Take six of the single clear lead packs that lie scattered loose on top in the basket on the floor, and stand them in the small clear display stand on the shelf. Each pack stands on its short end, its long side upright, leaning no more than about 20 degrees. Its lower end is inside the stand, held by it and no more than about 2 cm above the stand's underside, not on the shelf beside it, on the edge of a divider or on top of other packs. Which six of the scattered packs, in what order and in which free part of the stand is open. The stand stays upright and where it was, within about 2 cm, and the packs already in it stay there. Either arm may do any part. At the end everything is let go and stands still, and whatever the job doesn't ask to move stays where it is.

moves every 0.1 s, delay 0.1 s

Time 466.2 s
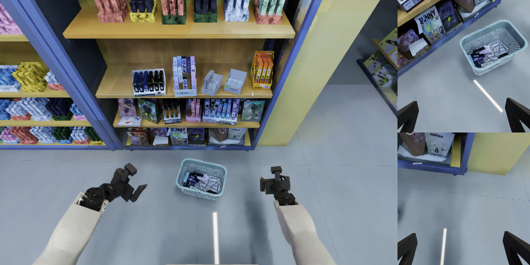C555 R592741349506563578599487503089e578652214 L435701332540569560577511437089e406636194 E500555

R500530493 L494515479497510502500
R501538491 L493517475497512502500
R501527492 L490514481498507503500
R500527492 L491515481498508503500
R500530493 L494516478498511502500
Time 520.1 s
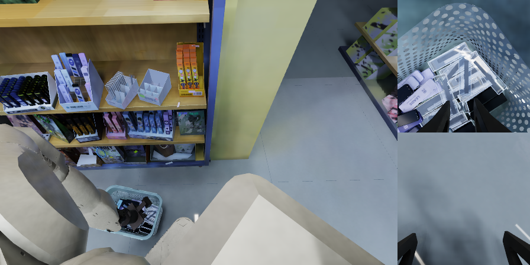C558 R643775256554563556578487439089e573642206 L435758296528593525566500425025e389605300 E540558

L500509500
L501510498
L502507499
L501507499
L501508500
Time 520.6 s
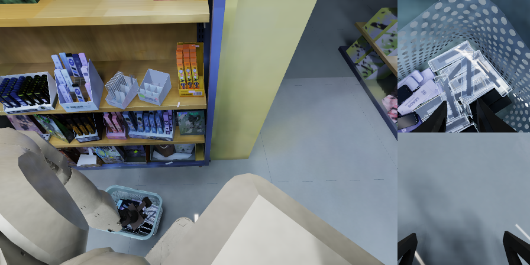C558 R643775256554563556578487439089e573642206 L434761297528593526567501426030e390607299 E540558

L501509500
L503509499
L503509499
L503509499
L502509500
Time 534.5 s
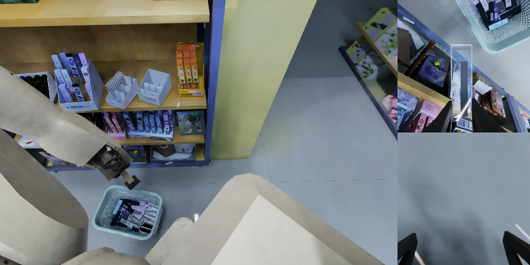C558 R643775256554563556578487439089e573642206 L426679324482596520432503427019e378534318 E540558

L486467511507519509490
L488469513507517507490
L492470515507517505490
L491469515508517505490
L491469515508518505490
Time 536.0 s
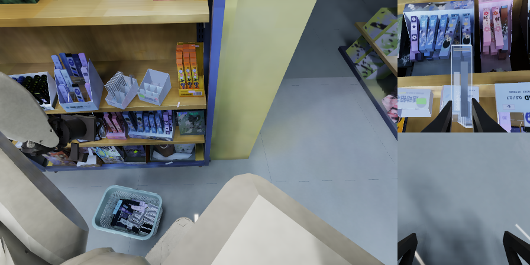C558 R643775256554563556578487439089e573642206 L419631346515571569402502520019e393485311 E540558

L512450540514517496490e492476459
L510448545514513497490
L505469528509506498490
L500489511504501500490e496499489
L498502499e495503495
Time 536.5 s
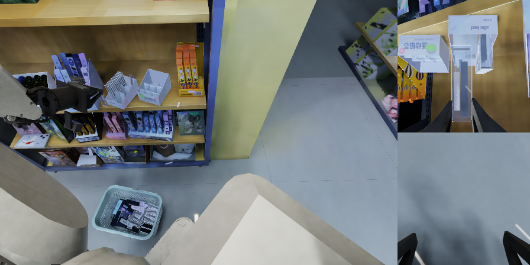C558 R643775256554563556578487439089e573642206 L424612361535556575409501541019e391476297 E540558

hold
hold
hold
L504500511
L509499521
L512498527501501499490e486512493
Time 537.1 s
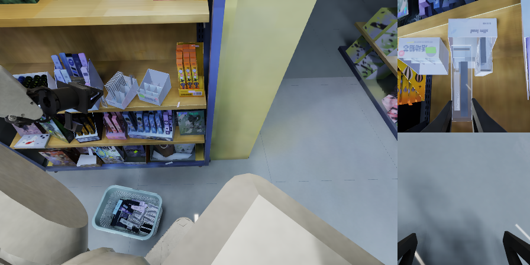C558 R643775256554563556578487439089e573642206 L425612363534557575409502541019e389477296 E540558

L510499525e484514492
L511498527
L512497528
L509500527
L508502526
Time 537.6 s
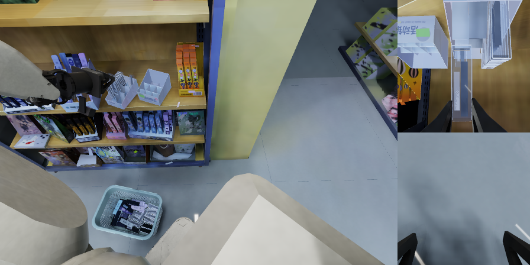C558 R643775256554563556578487439089e573642206 L431611376536556575409502542019e385482296 E540558

L509502526
L508502525
L504502516
L503502513
L503503514
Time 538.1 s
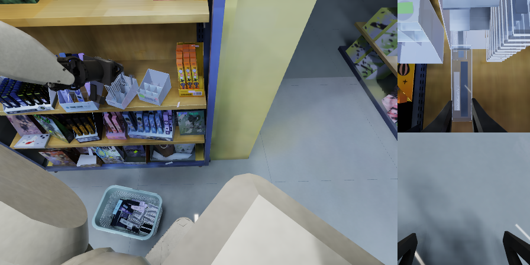C558 R643775256554563556578487439089e573642206 L435610387536555575409502542019e384486300 E540558

L505502517
L502502511
L500506505
L500509502
L501511501
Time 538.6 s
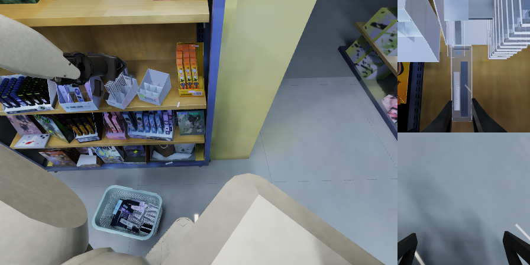C558 R643775256554563556578487439089e573642206 L437611392536555575409502541019e383489302 E540558

L502511501
L501509502
L501509502
L500507501
L500504501
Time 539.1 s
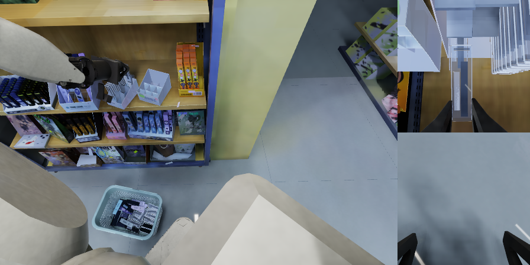C558 R643775256554563556578487439089e573642206 L438615392536556575409502541019e383492304 E540558

L499502501
L499501502
L499501501
L499502501
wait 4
L501504500
L502506499
L503509498
L503508498
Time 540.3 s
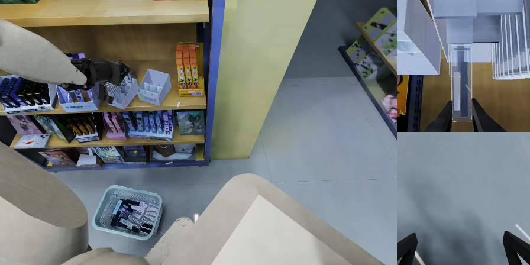C558 R643775256554563556578487439089e573642206 L438616392535556575409502541019e383494306 E540558

L503508497
L503508498500499500490
L503508498500498500490
L502508498499498500490
L501509497499498501490
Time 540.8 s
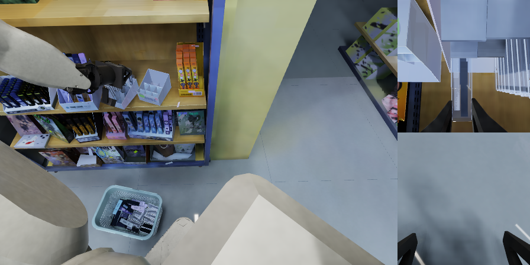C558 R643775256554563556578487439089e573642206 L439619392533556576408501539019e382496307 E540558

L501508498
L502509497500498500490
L501510497500497500490
L501511496
L500512495
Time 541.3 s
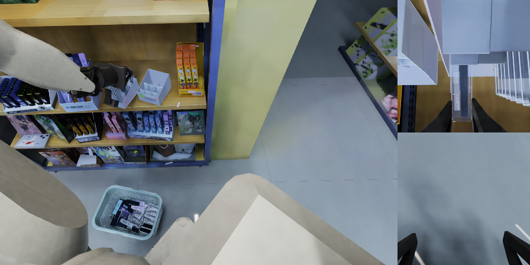C558 R643775256554563556578487439089e573642206 L439620393530554579406500535019e382498309 E540558

L498515494497498501490
L500500500500500500490
L500500500500500500490
hold
L499503498
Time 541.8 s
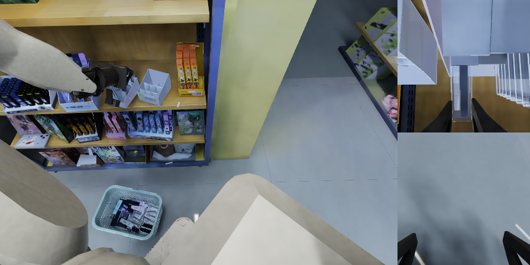C558 R643775256554563556578487439089e573642206 L440620394529552580406500535019e382499309 E540558

L499503499
L499502499
L499501498
L501500498497499501490
L503501498495498501490
L503502498496499500490
L502500500
hold
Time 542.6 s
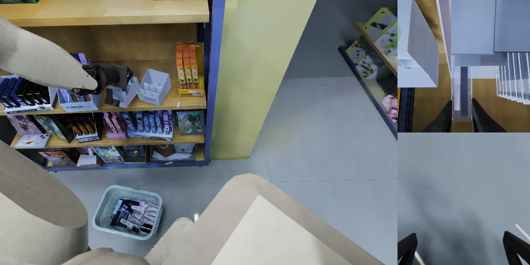C558 R643775256554563556578487439089e573642206 L440621393527557578406500533019e382498309 E540558

L502500501
L502500501
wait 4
L501503500
L502504500
L501506500
L500507499
L500508499
L499509499
L498510500
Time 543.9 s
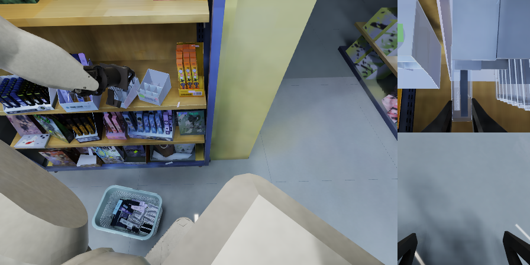C558 R643775256554563556578487439089e573642206 L441622393528557578406501533019e382499309 E540558

L498510500
L497510499
L497511499
L497511499
L498511499
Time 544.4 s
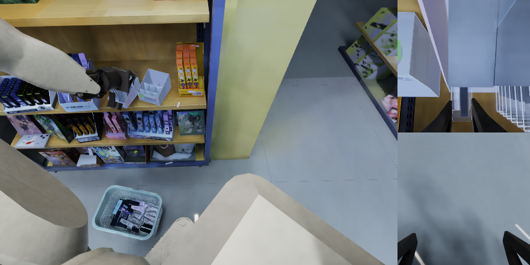C558 R643775256554563556578487439089e573642206 L441625393528556577406502534019e382502311 E540558

L498508499
L498505499
L497503500
L497503500
L497503500
L498503500
L498503500
L498503500
L499502500
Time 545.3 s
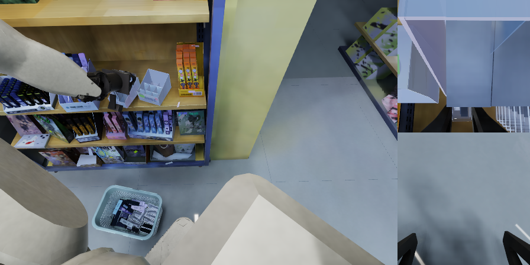C558 R643775256554563556578487439089e573642206 L440627393528557577406501533019e381503312 E540558

L500502500
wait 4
L500501500500500500514
L500501500500500500505
hold
hold
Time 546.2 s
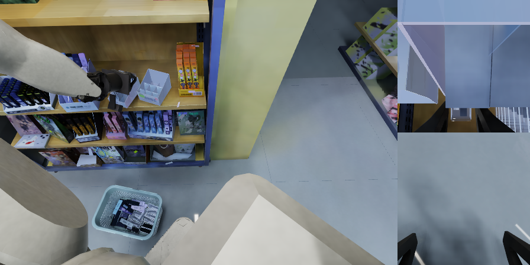C558 R643775256554563556578487439089e573642206 L440627393528556578406501533026e382503311 E540558

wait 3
L499497497
L499493494
L492482477
L487471463
L486477466
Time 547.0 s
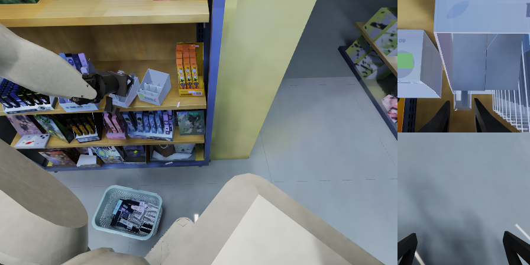C558 R643775256554563556578487439089e573642206 L438624386528558577406502533024e382499309 E540558

L490487479501501501500
L495498485501502500500
L497501485
L497500489
L497499491
